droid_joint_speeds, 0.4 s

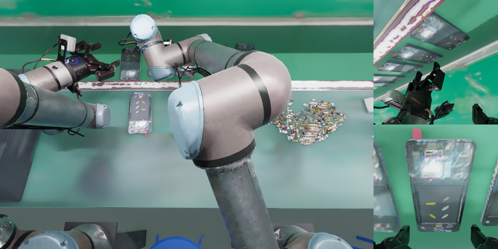R joints 115 -37 71 -155 -103 22, 767 135 54, 55 0 -83, 0 100 0, 88. L joints 88 -58 126 -224 -122 28, 615 274 186, 75 -57 -34, 65 73 23, 87. Camera 73 0 780, 42 1 -91, 1 -100 -1

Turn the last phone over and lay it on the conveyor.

done
